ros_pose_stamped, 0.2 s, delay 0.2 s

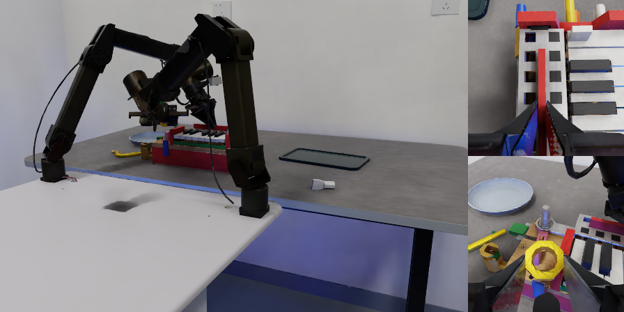R 236 81 147, 86 29 -43, 33 -95 1, 34. L 349 -21 123, -1 -53 -85, -100 2 0, 7. Camera -817 -631 371, 88 40 -26, 41 -91 -1
right_pose: {position: {x: 0.2361, y: 0.0814, z: 0.1467}, orientation: {x: -0.833, y: -0.141, z: -0.529, w: 0.086}}
right_gripper: {position: 0.0339}
left_pose: {position: {x: 0.3489, y: -0.0212, z: 0.1226}, orientation: {x: 0.673, y: -0.687, z: 0.193, w: 0.196}}
left_gripper: {position: 0.0070}

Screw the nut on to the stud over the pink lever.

right_pose: {position: {x: 0.2359, y: 0.0815, z: 0.1466}, orientation: {x: -0.833, y: -0.141, z: -0.529, w: 0.085}}
right_gripper: {position: 0.0000}
left_pose: {position: {x: 0.3491, y: -0.0236, z: 0.1264}, orientation: {x: 0.671, y: -0.686, z: 0.196, w: 0.199}}
left_gripper: {position: 0.0244}
